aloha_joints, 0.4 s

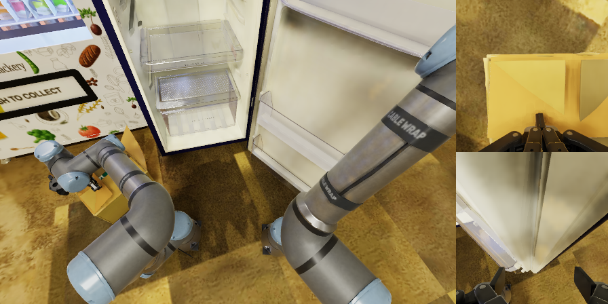R joints -140 -76 -45 -130 112 -45, 151 -451 723, 48 1 -88, -1 -100 -2, 88. L joints 140 -101 119 -107 -90 -93, 147 608 207, -1 1 -100, 61 79 0, 0. Camera -179 -5 1087, 52 4 -85, 5 -100 -1
[2.443, -1.763, 2.069, -1.875, -1.566, -1.619, 0.00, -2.436, -1.331, -0.780, -2.273, 1.948, -0.790, 1.00]

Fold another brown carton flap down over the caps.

[2.442, -1.771, 2.045, -1.842, -1.567, -1.620, 0.00, -2.436, -1.331, -0.780, -2.273, 1.948, -0.790, 1.00]
